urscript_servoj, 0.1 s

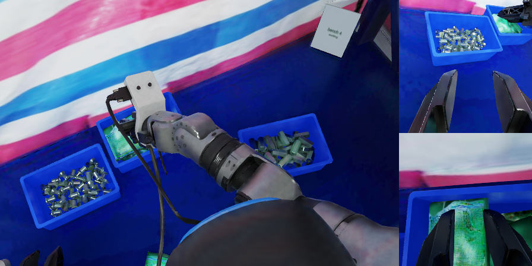R joints -69 9 1 62 34 32 -15, 407 42 43, 61 32 -73, 11 -94 -33, 25. L joints 22 42 43 -37 -65 57 -16, 215 220 128, 77 -40 -50, -24 -90 35, 34. Camera 57 49 768, 36 -15 -92, -38 -92 0
servoj([-1.2087, 0.1607, 0.0212, 1.0829, 0.6020, 0.5580, -0.2656]) # right
rq_move(178) # right
servoj([0.3846, 0.7329, 0.7427, -0.6463, -1.1430, 0.9912, -0.2878]) # left
rq_move(150) # left

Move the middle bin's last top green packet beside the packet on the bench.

servoj([-1.1854, 0.1602, 0.0160, 0.9560, 0.6219, 0.6447, -0.3149]) # right
rq_move(209) # right
rq_move(148) # left
